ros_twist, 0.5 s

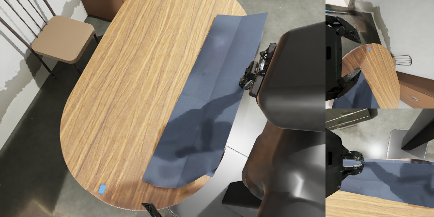R 98 -354 164, 5 -9 -100, 99 16 4, 9. L 263 323 186, 77 -25 -59, -30 -95 1, 95. Camera 187 222 986, 20 -33 -92, -86 -51 0

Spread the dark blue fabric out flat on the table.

right_twist: {linear: {x: 0.002, y: 0.000, z: 0.004}, angular: {x: 0.00, y: 0.00, z: 0.00}}
right_gripper: {position: 0.000}
left_twist: {linear: {x: 0.000, y: 0.000, z: 0.000}, angular: {x: 0.00, y: 0.00, z: 0.00}}
left_gripper: {position: 0.095}
